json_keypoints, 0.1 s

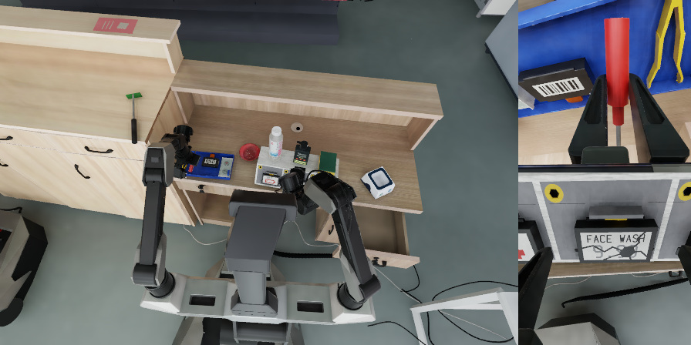R 408 -147 87, 76 -11 -64, -15 -99 -1, 95. L 513 322 59, 24 -4 -97, 30 95 4, 16. Camera -152 -27 1104, 51 3 -86, 6 -100 -1
{"right": {"points": [317.3, -134.0, 164.5, 416.7, -90.1, 87.7, 400.0, -203.8, 87.1]}, "left": {"points": [483.9, 326.2, 175.5, 518.3, 338.8, 59.8, 507.5, 304.8, 58.4]}}

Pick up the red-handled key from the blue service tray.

{"right": {"points": [317.4, -133.9, 164.7, 416.7, -89.8, 87.6, 399.8, -204.2, 87.1]}, "left": {"points": [485.0, 326.0, 162.3, 517.4, 331.1, 46.4, 511.4, 312.1, 45.6]}}
